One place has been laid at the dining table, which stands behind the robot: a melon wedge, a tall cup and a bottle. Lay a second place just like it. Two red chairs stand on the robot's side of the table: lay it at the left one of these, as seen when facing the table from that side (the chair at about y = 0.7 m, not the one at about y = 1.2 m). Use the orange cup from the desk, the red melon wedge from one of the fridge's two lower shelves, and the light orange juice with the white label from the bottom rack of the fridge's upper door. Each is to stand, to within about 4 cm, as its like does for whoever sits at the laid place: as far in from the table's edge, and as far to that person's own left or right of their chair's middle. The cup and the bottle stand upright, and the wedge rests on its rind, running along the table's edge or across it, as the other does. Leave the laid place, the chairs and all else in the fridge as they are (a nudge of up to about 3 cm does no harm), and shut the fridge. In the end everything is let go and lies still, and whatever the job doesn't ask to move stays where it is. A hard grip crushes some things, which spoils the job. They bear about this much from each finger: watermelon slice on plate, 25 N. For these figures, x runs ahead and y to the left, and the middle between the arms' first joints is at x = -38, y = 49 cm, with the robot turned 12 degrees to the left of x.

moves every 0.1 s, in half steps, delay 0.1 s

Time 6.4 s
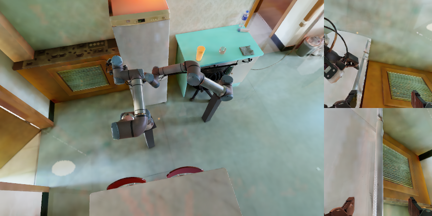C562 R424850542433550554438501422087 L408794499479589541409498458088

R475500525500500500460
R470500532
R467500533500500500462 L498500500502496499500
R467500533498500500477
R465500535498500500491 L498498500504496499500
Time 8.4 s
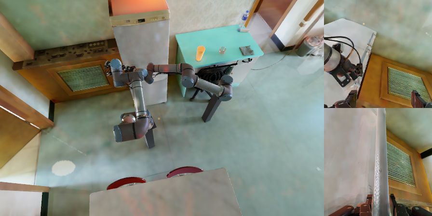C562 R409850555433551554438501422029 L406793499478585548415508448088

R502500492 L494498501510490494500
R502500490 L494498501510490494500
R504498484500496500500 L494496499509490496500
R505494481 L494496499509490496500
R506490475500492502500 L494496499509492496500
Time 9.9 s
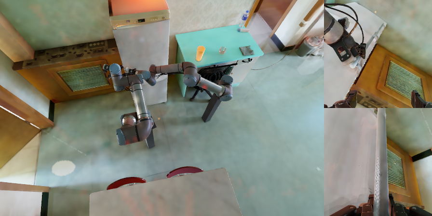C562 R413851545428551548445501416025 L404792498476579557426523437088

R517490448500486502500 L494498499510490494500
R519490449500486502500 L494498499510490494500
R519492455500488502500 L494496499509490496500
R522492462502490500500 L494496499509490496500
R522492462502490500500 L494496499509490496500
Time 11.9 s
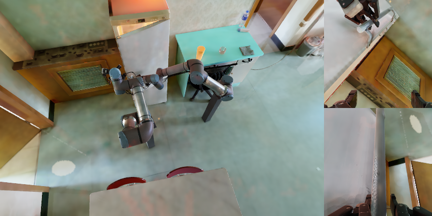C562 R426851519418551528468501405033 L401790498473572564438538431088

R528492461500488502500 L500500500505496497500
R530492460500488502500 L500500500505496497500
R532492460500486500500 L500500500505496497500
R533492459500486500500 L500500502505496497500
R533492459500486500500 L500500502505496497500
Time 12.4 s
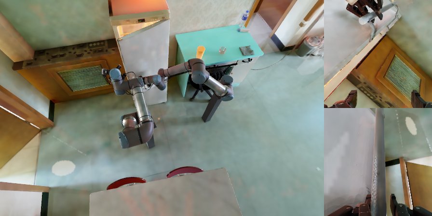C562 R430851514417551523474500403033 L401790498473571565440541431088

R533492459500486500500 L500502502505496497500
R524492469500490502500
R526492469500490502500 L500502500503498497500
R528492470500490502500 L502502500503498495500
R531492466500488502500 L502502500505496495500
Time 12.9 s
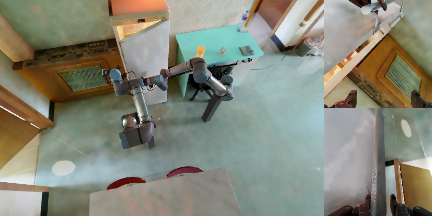C562 R435851509416551518480500402033 L401791498473569567442544431088

R533492465502488500500 L502502500506496493500
R536492463502488500500 L502504500508494494500
R536492463502488500500 L502502500508494494500
R536492463500488500500 L501502502508494494500
R538492464500486502500 L501502502508494494500
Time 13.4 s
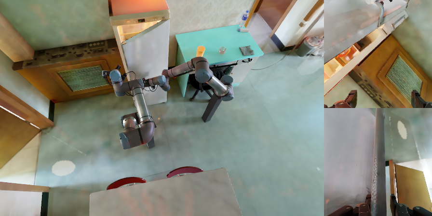C562 R440851504415551513486501401033 L401791498473568568446548431088

R538492464500486502500 L501504502508494494500
R540492464500486502500 L501504502508494494500
R540492464500486502500 L503504503508494494500
R539492466500488500500 L504504501508494494500
R541492467500488500500 L504504501508494492500
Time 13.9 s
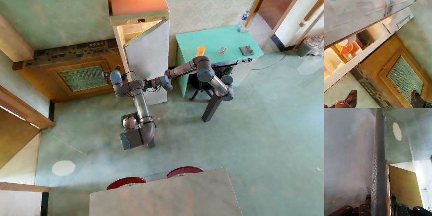C562 R446851498414551506493500400033 L401792498473566571451554432088

R541492467500488500500 L503504503508494492500
R541492467500486500500 L503504503508494492500
R541492467500486502500 L503504503508494492500
R541492469501486502500 L503504503508494492500
R542492469501486502500 L503504503508494492500
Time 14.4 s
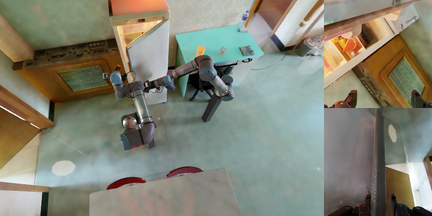C562 R451850494414551501499500400033 L402792499474564573455558432088

R542492471500486502500 L503504503510494492500
R542492471500486500500 L503504503510494492500
R542492471500488500500 L503504503510494492500
R544492472500488500500 L505504503508494492500
R544492472500488502500 L505504503508494492500
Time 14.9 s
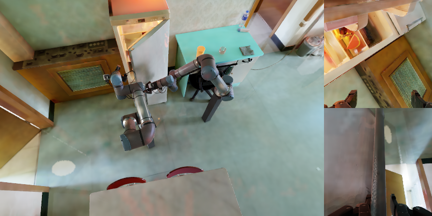C562 R458850490414551495506500400033 L403793499474561575460564434088

R544494472500488502500 L505504503508494492500
R543494473500486502500 L507506506508494492500
R545494474500486502500 L507506506508494492500
R545494476500486500500 L506506508508494494500
R545494476500486500500 L506506508508496494500
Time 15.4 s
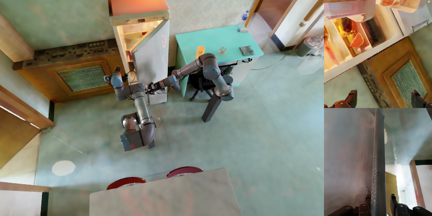C562 R464850486414551490512500401033 L403794500475559577466569436088

R547494476500486500500 L506504508508496494500
R547494476502486500500 L506504508508496494500
R547494476501486502500 L508504508508496494500
R546494478501488502500 L508506508508496494500
R546494478500488502500 L510506511508496494500
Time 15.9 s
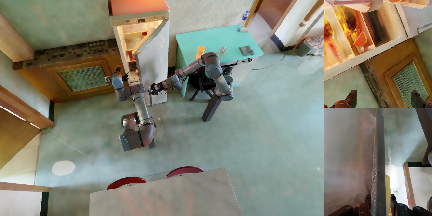C562 R471850483415551484519500402033 L404794501475556579470573438088

R546494480500488502500 L510506511506498493500
R548494481500488500500 L511506513506498493500
R548494481500486500500 L511506513505498495500
R547494483500486500500 L513506515505498495500
R547494483500486500500 L511506515505498495500
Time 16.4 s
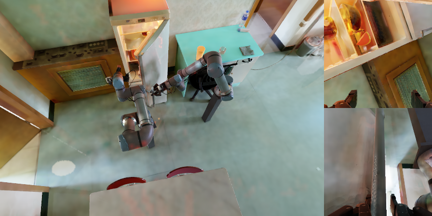C562 R478850480417551478525500403033 L406795502475554580474576441088

R547494483500486502500 L513506515505498495500
R547494483500488502500 L511506515505498495500
R549494485500488502500 L513506515503500495500
R549494485500488502500 L513506515503500495500
R549494485500486500500 L514508518503500495500
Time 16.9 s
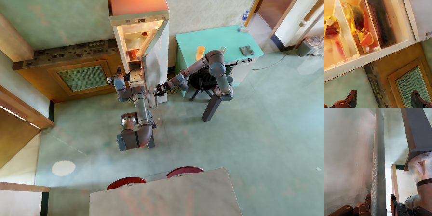C562 R485850477418551473532500405033 L407796505476553582477579443088

R548494487500486500500 L514510518
R548494487500486500500 L516510520503500497500
R550494487500486500500 L516508520503502497500
R550496489500488502500 L516508520503502497500
R550496489501488502500 L514508520503502495500
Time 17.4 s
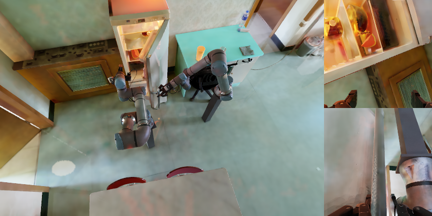C562 R492850475420551467538500408033 L410797507478551583479580444088

R550496489501488502500 L514508520
R549496491502488500500 L516510520503500497500
R549494491500488500500 L516510520503502497500
R549494493500486500500 L516510520503500497500
R551496494500486500500 L516508520503502497500
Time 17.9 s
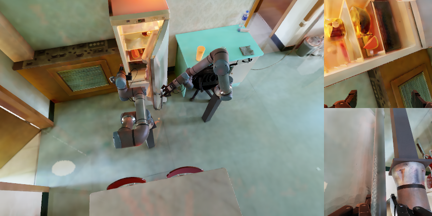C562 R500850474423551462544500410033 L412798510479550584481582446088

R551496494500486500500 L516508520503502497500
R551496494500488502500 L516508520503502497500
R551496494500488502500 L516508520503502497500
R550496496500488502500 L516510520503500497500
R550496496500488500500 L515510522503500497500
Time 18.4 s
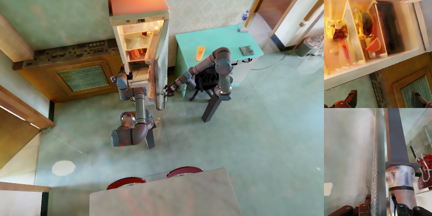C562 R507850473425550457550500414033 L414799512481549585482584448088

R550496498500486500500 L515510522503500497500
R550496498500486500500 L515510522503502497500
R549496500500486500500 L518508521503502497500
R551496500500488500500 L518508521503502497500
R551496500500488500500 L518508521503502495500
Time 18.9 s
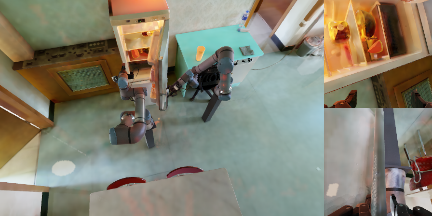C562 R515850473429551452556500417033 L416800515482548586484585450088

R551496500500488502500 L516508520
R549498500500488502500 L516510520503500497500
R549498502500488502500 L516510520503500497500
R551498502502486500500 L516510520503500497500
R550498504502486500500 L516508520
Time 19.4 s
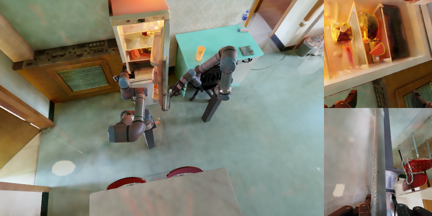C562 R522850473432550447561500421033 L419802518484546587486586452088

R550496504502486500500 L515508522503502497500
R550496504500488500500 L515508522
R550496504500488500500 L515508522503502497500
R550498504500488500500 L518510521503502497500
R550498506500488502500 L518510521503502495500
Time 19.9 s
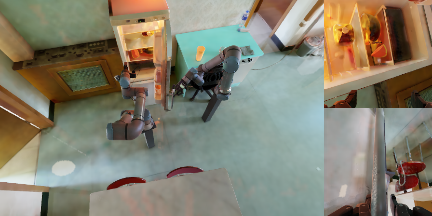C562 R530850473435551443566500425033 L421803521485545588488588453088

R550498506500486502500 L518510521
R550498508500486502500 L516508520503502497500
R550498508500486500500 L516508520503500497500
R549498510500488500500 L516508520503500497500
R549498510500488500500 L516508520503500497500
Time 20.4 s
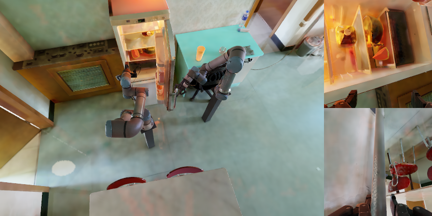C562 R538850475440550438572500431033 L424804524487543589490589455088

R551498510500488500500 L516510520503502497500
R549498510500488500500 L516510520503502497500
R549498510500488500500 L516510520503502497500
R549498512500488502500 L518508521503502497500
R549498512500486502500 L517508523503502497500
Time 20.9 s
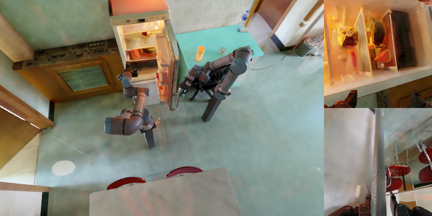C562 R544850476444551435576500435033 L426805527488542590492590457088

R548498514500486502500 L517508523503500497500
R548498514500486500500 L517508523503500497500
R550498514500488500500 L518510521503500497500
R550498514500488500500 L516510520503502497500
R548498514500488500500 L516510520503502497500
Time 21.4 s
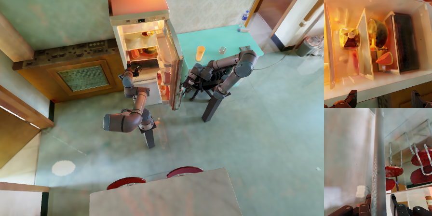C562 R552850478448550431580500440033 L428806530489540591494591459088

R548498516500488502500 L516508520503502497500
R548498516500488502500 L518508521503502497500
R547496518500486502500 L518508521503502497500
R547496520500486500500 L518508521503500497500
R547496520500486500500 L518510521503500497500
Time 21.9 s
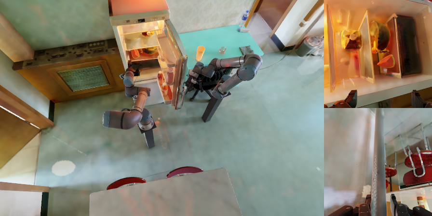C562 R559850481453550427584500445033 L430807532491539592496592461088

R547498520500486500500 L516510520503500497500
R547498520502488500500 L516510520503502497500
R545498519502488500500 L516508520503502497500
R534498514502490500500 L512506517
R531498516500492500500 L513506515
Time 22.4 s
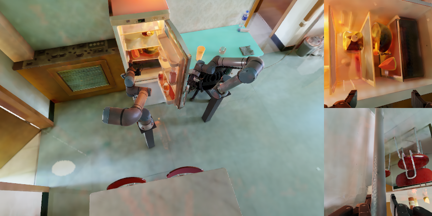C562 R566850484458550425587500451033 L432808535492537593498593463088

R529498515500492502500 L513506515503500497500
R529498517500492502500 L513506515
R529498517500492502500 L511506515
R527498515500492500500 L511506513
R525498514502492500500 L509506513500502498500
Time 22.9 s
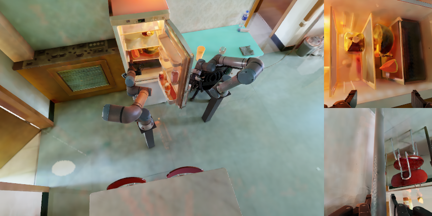C562 R570850486461550423589500455033 L434809537493536593499593464088

R521498513502492500500 L509506513
R520498511502494500500 L508506510
R518498511 L508504510502500499500
R516498510500496500500 L506502510
R514498510 L506502510
